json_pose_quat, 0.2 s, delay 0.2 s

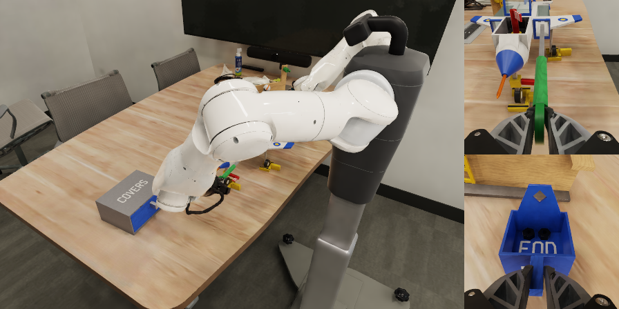R 343 -389 95, 41 -48 -78, -64 -76 14, 12. L 352 191 130, 2 -87 -50, -100 -1 -1, 7. Camera -65 823 744, 42 -71 -56, -86 -51 0
{"right": {"position": [0.343, -0.389, 0.095], "rotation": [0.173, 0.893, -0.301, 0.286], "gripper": 0.012}, "left": {"position": [0.352, 0.191, 0.130], "rotation": [0.348, 0.616, -0.609, 0.358], "gripper": 0.007}}

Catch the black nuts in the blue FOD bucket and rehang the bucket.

{"right": {"position": [0.366, -0.405, 0.084], "rotation": [0.171, 0.867, -0.285, 0.372], "gripper": 0.000}, "left": {"gripper": 0.000}}
